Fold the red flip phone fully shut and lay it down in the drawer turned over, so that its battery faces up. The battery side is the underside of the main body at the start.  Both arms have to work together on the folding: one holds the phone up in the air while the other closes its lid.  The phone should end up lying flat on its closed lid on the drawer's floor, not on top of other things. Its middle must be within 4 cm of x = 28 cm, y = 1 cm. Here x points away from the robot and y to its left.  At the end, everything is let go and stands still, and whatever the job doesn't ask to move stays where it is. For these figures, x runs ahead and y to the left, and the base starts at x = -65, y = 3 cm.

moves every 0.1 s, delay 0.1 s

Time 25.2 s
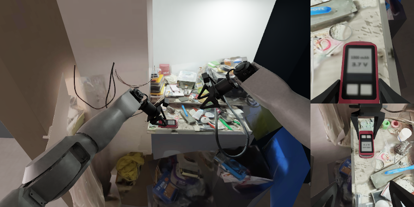C535 R550602395431572507507497600068e625589294 L513639402570572495494499400051e436599304 E500536

L499504499
L499504499
L499504499
L499503499
L499503499
L499504499
L499504499
L499503499
L499503499
L499503499
L499504499500500500515
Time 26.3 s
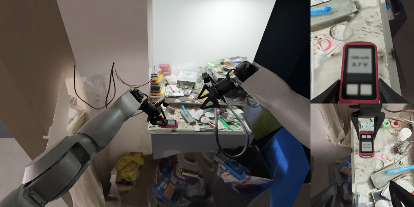C535 R550602395431572507507497600068e625589294 L513639402569572495494499400051e436599303 E500536

L499504499500500500515
L500502499499500500511
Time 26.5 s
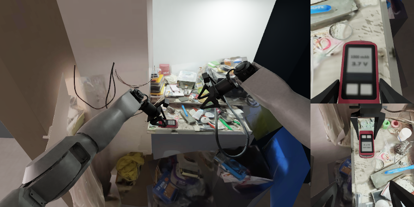C535 R550602395431572507507497600068e625589294 L513641402569573495494499400058e436599303 E500536

L500500500500500500500 B500500500
hold
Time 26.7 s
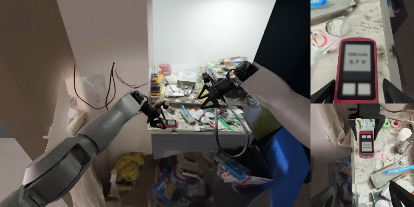C535 R550602395431572507507497600068e625589294 L513642402568573495494499400063e436599303 E500536

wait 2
L499492501
L498485501
L497468502
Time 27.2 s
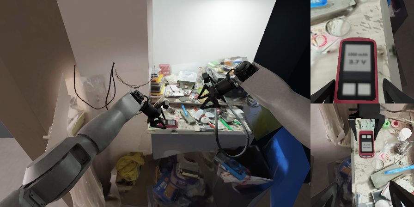C535 R550602395431572507507497600068e625589294 L513642402568573495494499400063e436599303 E500536

L494453504
L491441505
